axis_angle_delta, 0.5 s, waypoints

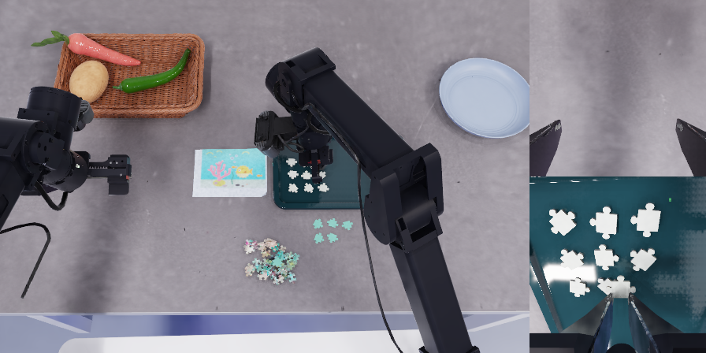R 393 -133 31, -14 -23 -96, 99 -7 -13, 12. L 312 264 139, 24 0 -97, -1 -100 0, 87. Camera -4 -3 848, 41 -2 -91, -3 -100 1

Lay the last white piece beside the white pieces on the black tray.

right position: 1.5 -1.2 -0.6; rotation: 0.13 0.96 0.25 0.5; gripper: 1.0
left position: 0.0 0.0 0.0; rotation: 0.96 -0.25 0.15 0.1; gripper: 8.8
